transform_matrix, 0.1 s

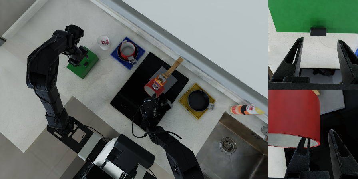R 374 -2 107, 76 13 -64, -27 -83 -49, 25. L 315 445 123, 1 -1 -100, 100 -3 1, 48. Camera 235 47 900, 14 9 -99, 56 -83 0
right matrix: 0.596 -0.269 0.757 0.374 -0.544 -0.828 0.134 -0.002 0.590 -0.492 -0.640 0.107; gripper: 0.025
left matrix: 0.031 1.000 0.006 0.315 0.999 -0.031 -0.015 0.445 -0.014 0.006 -1.000 0.123; gripper: 0.048

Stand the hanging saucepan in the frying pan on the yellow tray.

right matrix: 0.595 -0.268 0.758 0.379 -0.544 -0.829 0.133 -0.001 0.592 -0.491 -0.639 0.102
left matrix: 0.031 0.999 0.010 0.314 0.999 -0.031 -0.012 0.445 -0.012 0.010 -1.000 0.121
